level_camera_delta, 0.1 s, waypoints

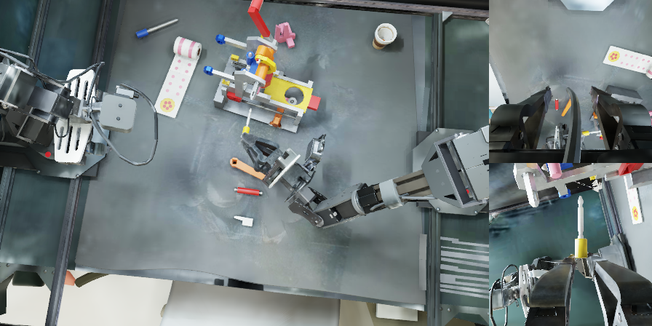R 6 768 196, -69 -2 73, -16 98 -13, 12. L -245 673 182, 23 97 -2, 8 0 100, 48. Camera 919, 1 98 19, 100 -1 0

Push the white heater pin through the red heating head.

R508507524508503490488 L500500500500501500501
